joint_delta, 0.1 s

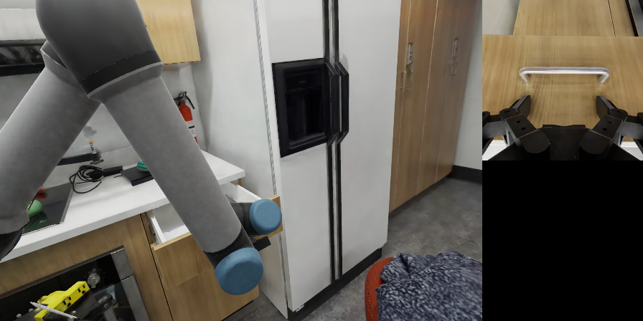R joints -206 -43 116 -146 -37 68, 573 87 -76, 19 79 -58, -97 23 -1, 81. Camera 190 -455 378, 63 71 -32, 71 -69 -13

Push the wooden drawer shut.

R554520495418515587501
